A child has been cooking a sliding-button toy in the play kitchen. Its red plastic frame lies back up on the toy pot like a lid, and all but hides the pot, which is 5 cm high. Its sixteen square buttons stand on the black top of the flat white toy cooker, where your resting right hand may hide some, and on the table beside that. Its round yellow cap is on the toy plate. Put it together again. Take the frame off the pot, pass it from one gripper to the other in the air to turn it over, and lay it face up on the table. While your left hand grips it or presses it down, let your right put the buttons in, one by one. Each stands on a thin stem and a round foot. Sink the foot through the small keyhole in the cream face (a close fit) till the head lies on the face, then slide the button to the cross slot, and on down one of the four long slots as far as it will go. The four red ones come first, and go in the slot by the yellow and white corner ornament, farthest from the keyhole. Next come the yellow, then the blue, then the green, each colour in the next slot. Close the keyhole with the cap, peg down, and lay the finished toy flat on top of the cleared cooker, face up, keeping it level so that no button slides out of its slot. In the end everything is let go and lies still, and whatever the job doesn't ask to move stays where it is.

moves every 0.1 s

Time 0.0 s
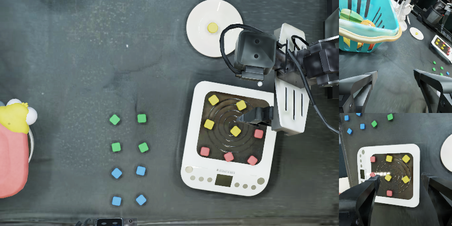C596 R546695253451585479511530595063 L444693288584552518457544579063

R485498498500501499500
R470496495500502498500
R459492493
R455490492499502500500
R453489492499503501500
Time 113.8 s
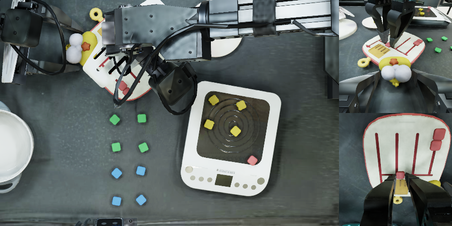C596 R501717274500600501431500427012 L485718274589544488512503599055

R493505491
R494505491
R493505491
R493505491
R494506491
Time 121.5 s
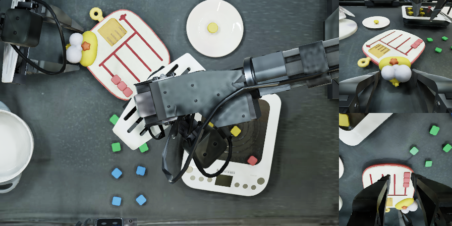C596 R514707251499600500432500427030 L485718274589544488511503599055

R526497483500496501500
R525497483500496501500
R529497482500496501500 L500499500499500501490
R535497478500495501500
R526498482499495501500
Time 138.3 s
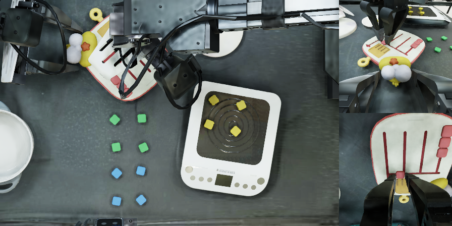C596 R503717276498600500429498429012 L485718274588545488512504599054

R488501496
R488501496
R488501496
R488501496
R488501496
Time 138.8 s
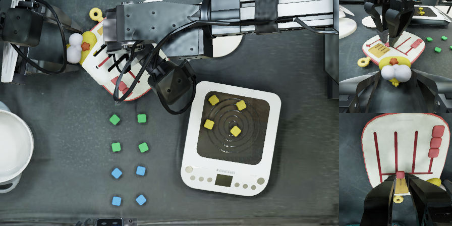C596 R501717274498600500429498429012 L485718274588545488512504599054

R488501496
R488501496
R488501495
R488501496
R488501496
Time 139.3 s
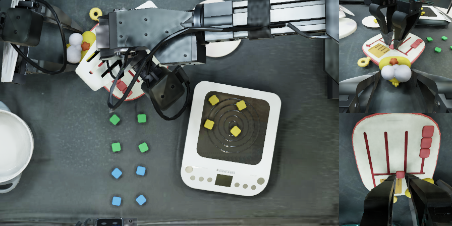C596 R499717272498600500429498429012 L485718274588545488512504599054

R488501495
R489502495
R489501495
R490501494
R489501493
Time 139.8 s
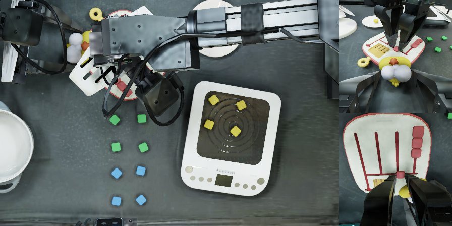C596 R497716270497600500429498430012 L485718274588545488512504599054

R490501493
R490501492
R491501492
R491501492
R489501492
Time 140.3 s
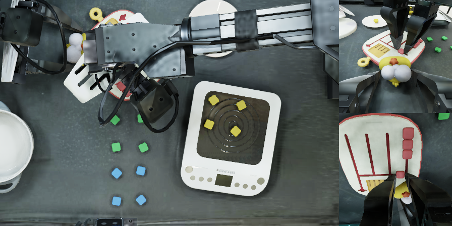C596 R495716268497600500429498430012 L485718274588545488512504599054

R490501492
R490501492
R490502491
R490502490
R493502492
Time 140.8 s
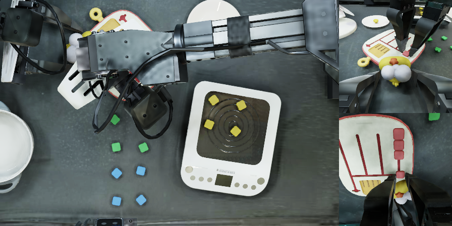C596 R493716266497600500429498430012 L485718274588545488512504599054

R495503492
R497500491
R499499491
R502499490
R502498491
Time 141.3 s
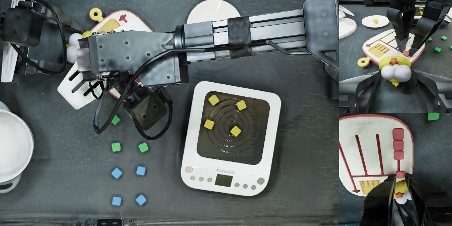C596 R493716266497600500428498430012 L485718274588545488512504599054

R505499491
R507499491
R506499491
R505499494
R505499495
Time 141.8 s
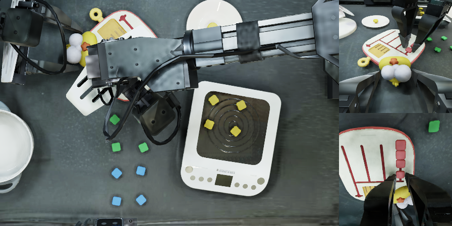C596 R496716263497600500429498430012 L485718274588545488512504599054

R504498495
R504499495
R502499497
R501499498
R501499498
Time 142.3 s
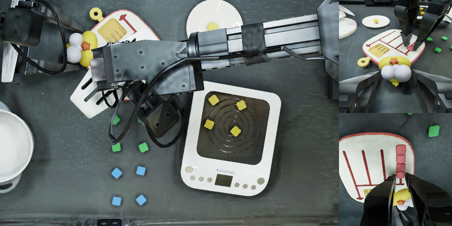C596 R497716262496600500429497430012 L485718274588545488512504599054

R500498498
R500498497
R501499498
R500499497
R500499497
R500498497
R500499497
R500499498
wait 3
R500499499500500500514
R500500499500500500507
hold
R497499504
R497499508
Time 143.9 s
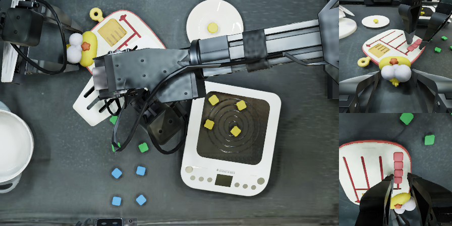C596 R498716260497600499430498429019 L485718274588545488512504599054

R497499507
R497499506
R501485504500501500512
R505471500500500500512
R518470496500501500507
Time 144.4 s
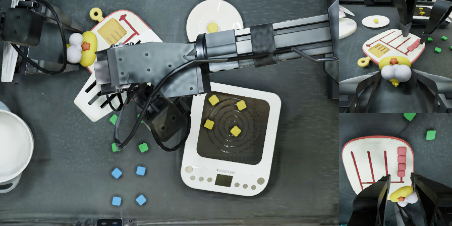C596 R499711261497600500429498430030 L485718274588545488512504599054

R528477492500502500500
R533487490
R537495487500501499500
R540500487500502498500
R542503486500502498500
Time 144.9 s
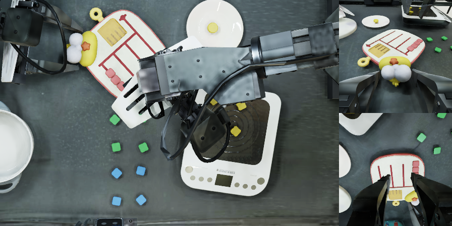C596 R514705258497600500426498433030 L485718274588545488512504599054

R530503489
R531503490500501498500
R535504490500502498500
R539504488500502498500 L500500500
R531505489
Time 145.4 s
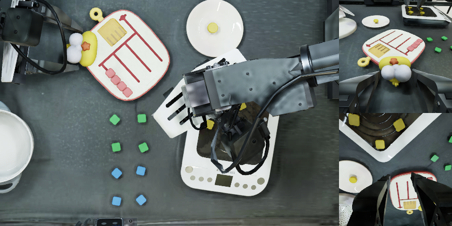C596 R528705255498600500423498436030 L485718274588545488512504599054

R527508491500501498500
R524511493
R522511493
R519511493
R515510494500500498500
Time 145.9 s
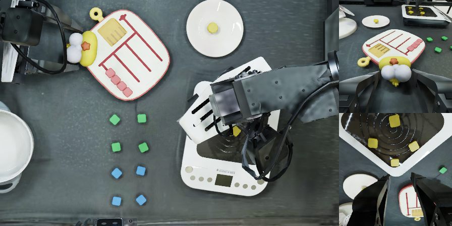C596 R537707253498600499422498437030 L485718274588545488512504599054

R513509495
R510508496
R506509497
R505512497
R504514498
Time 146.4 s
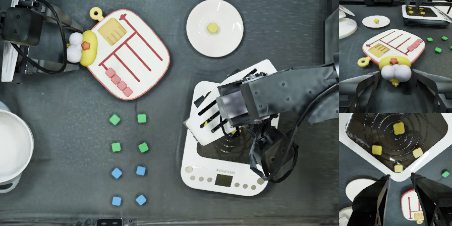C596 R538708252497600499422497438030 L485718274589545488511504599054

R505516498501500497500
R504514498501500497500
R505512498501499496500
R505510499501499496500
R504509498501499497500
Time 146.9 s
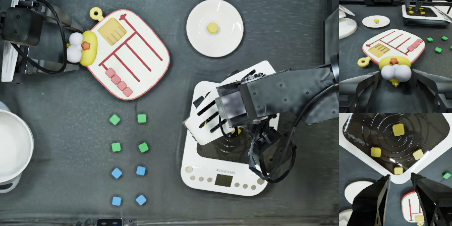C596 R538710252497600499421497438030 L485718274589545488511504599054

R504508498501499497500
R504508498501499497500
R503507499
R502504499
R501502500
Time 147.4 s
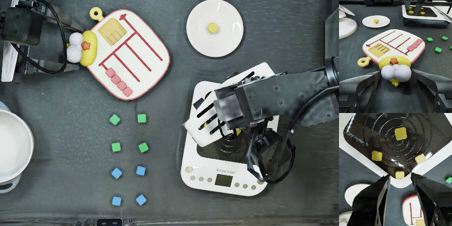C596 R539712252499600499422499438030 L485718274589545488511504599054

hold
hold
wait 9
R500500500500500500470
R500501500500500500470
R500501500500500500483
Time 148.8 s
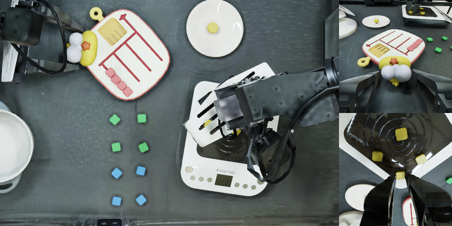C596 R540712252500600499422499438013 L485718274589545488511504599054

R500501500500500500488
R500501500500500500488
R500501500500500500488
R500496500
R500491500
R488482510500499500490
R475473519500498502490
R465477526500498503490
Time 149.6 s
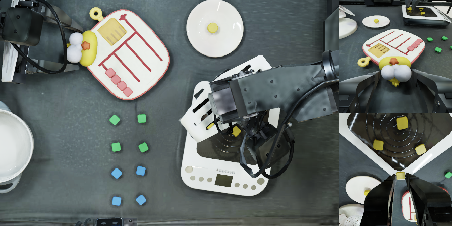C596 R536708255501600500423501436013 L485718274589545488511504599054

R462485530500498503490
R463493530500498503490
R473495521
R472495521500498502490
R468495523500497502490
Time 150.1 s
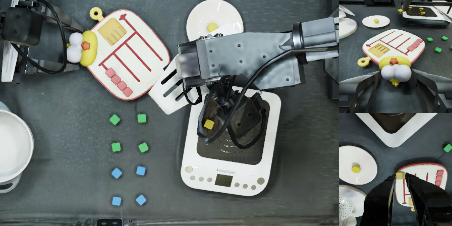C596 R524706265500600500426500433013 L485718274589545488511504599054

R464495529500497503490
R473495523
R473498522
R472500523500498502490
R471500525
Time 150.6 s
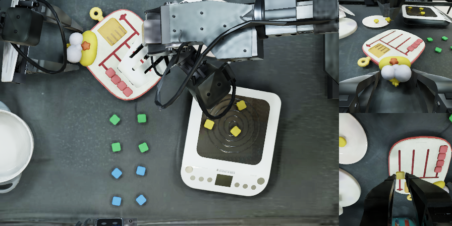C596 R513708274499600500429499430013 L485718274589545488511504599054

R479498519
R484501514
R486504511
R486504511
R487503511
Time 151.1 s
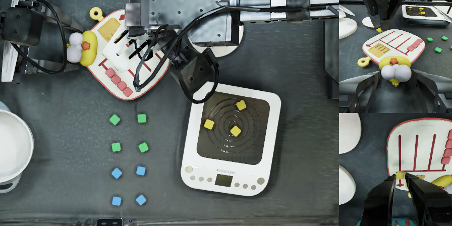C596 R509712279499600500429499430013 L485718274589545488511504599054

R489500509
R489497508
R489497508
R490498509
R489498510
